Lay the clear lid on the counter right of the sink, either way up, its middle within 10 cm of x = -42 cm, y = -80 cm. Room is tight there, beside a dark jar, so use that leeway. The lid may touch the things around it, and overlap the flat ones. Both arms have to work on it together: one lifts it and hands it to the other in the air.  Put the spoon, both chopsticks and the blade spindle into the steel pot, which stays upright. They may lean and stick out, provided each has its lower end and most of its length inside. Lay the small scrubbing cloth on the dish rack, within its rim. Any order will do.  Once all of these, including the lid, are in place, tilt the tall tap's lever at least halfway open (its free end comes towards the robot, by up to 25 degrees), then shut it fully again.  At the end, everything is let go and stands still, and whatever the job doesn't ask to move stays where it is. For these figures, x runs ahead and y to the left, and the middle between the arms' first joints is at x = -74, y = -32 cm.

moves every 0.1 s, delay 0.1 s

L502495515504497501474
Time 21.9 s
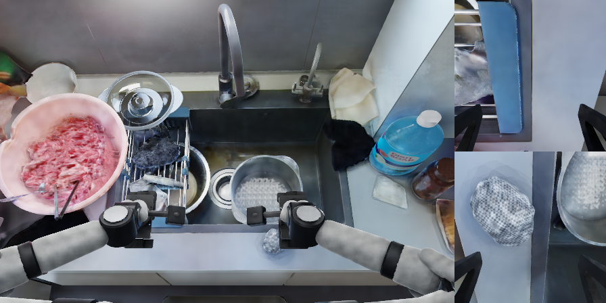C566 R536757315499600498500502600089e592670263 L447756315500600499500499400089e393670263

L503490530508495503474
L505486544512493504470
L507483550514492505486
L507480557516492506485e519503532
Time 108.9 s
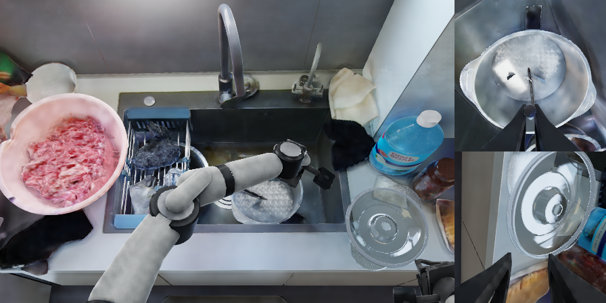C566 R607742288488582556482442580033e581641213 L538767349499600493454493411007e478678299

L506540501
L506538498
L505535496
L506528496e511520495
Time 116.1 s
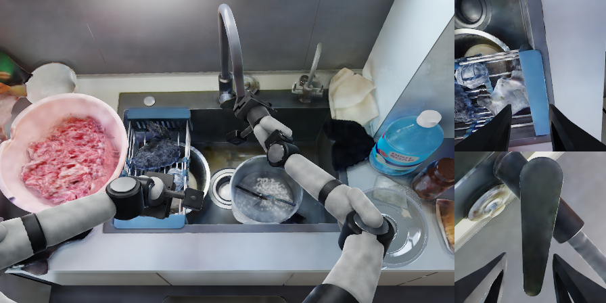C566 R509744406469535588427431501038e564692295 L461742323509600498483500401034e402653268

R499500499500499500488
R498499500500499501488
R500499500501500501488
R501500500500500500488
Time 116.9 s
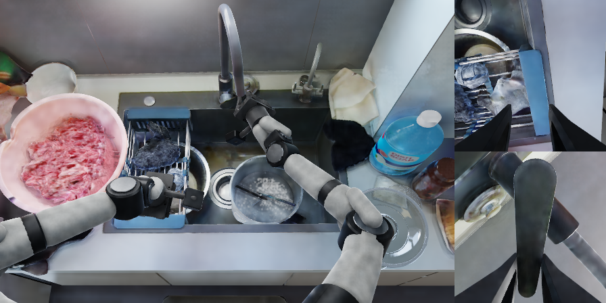C566 R508743406468534588428431500021e563692295 L461742323509600498483500401034e402653268

R500500500500500500504
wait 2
R500500498503503500500
R499501495506506500500
R499502493508508500500
R499503492509509500500
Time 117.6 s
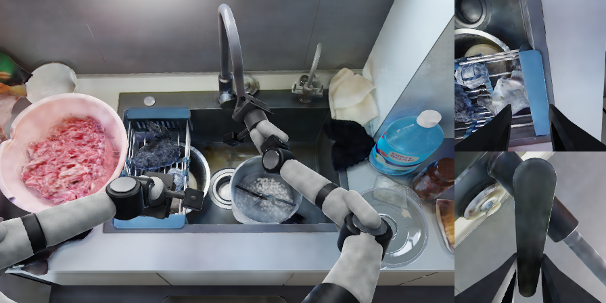C566 R508743405474527593428430500021e563695294 L461742323509600498483500401034e402653268

R498503492509509500500
R498503492509509499500
R497503493508508499500
R496502494507507500500
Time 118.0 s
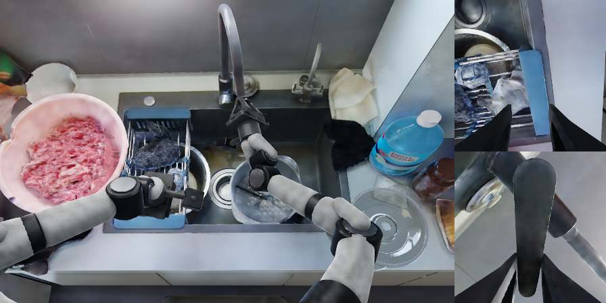C566 R507745401486514598428430500021e560700294 L461742323509600498483500401034e402653268

R497501497504504500500
hold
hold
hold
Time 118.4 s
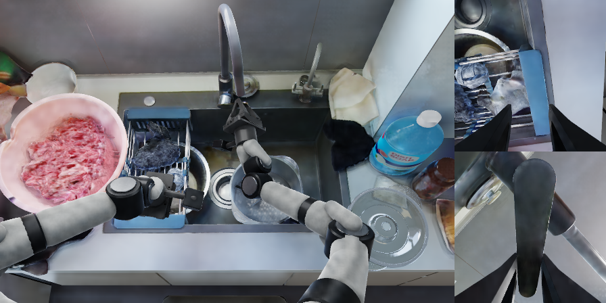C566 R507745401489511599428430500021e559701294 L461742323509600498483500401034e402653268

R501499502498498499500
R502498504495495499500
R501496507492492500500
R502498507491491500500
R503497508491491500500
R502498507491491500500
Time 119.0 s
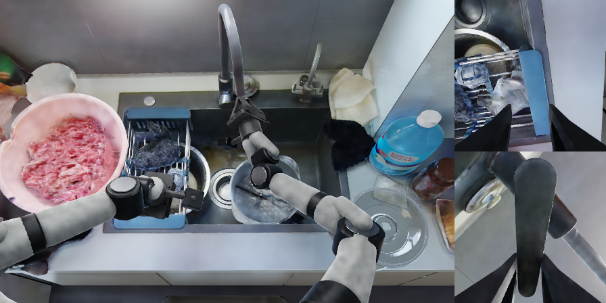C566 R508744403479522595428431500021e562697294 L461742323509600498483500401034e402653268

R502498506492493500500
R502499506493494500500
R501499505494494500500
R501499504495495500500
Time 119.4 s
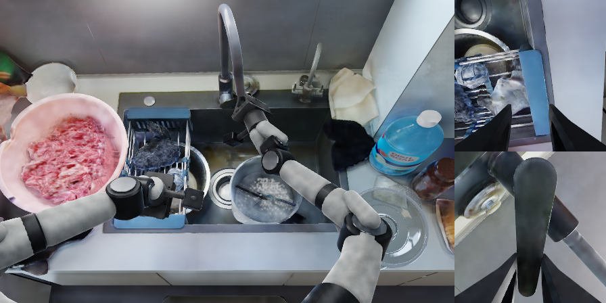C566 R509743406470531590428431500021e563693295 L461742323509600498483500401034e402653268

R501499503496496500500
R501499503496497500500
R501500502497498500500
R501500502
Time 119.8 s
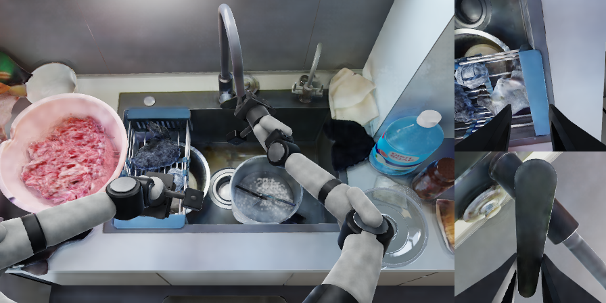C566 R508743406466535587427431499021e563691295 L461742323509600498483500401034e402653268

hold
hold
hold
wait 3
R501500502499501501529
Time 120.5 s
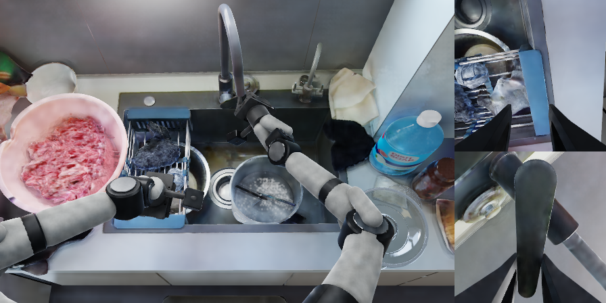C566 R508743406466535587427431499021e563691295 L461742323509600498483500401034e402653268

R501500502499501501529
R500499501500500501520
R498499499
hold
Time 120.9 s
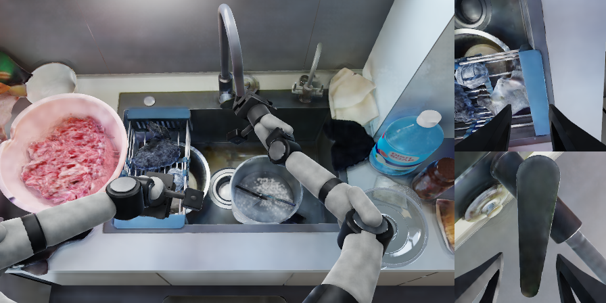C566 R509743407467535588428431500049e564691295 L461742323509600498483500401034e402653268

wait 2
R503497493
R506494485
R513490477
R523487474
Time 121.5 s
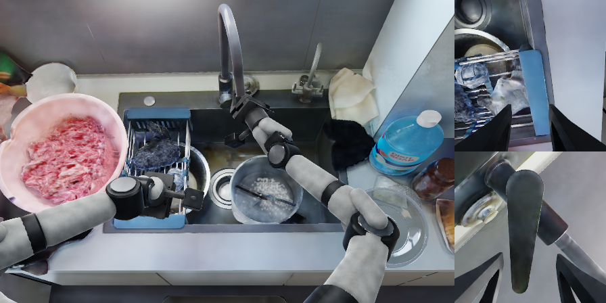C566 R508742401464535586429429499049e568688292 L461742323509600498483500401034e402653268

R528480471
R530479469
R535478466
R538476464
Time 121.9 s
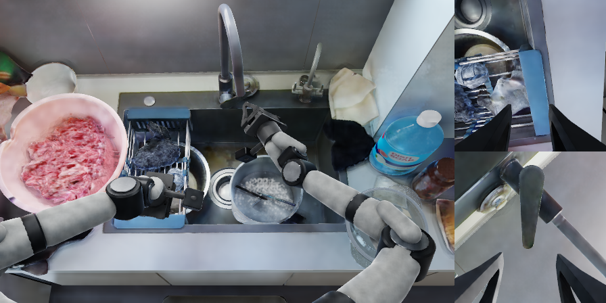C566 R517736387464536586429430500049e579680283 L461742323509600498483500401034e402653268

R535477469
R530479474
R517487486
R509494496
